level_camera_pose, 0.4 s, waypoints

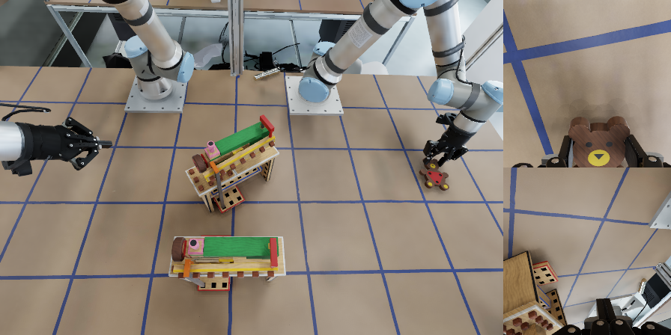R -358 517 357, 49 72 49, -37 -34 87, 0. L 754 769 482, -4 97 -25, 99 0 -15, 50. Camera 809, 4 87 50, 100 -4 0
R411629339549572549463466587000 L688692371496597475599500485050

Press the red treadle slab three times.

R418633342552576538478468592000 L683680371497597475599499485009
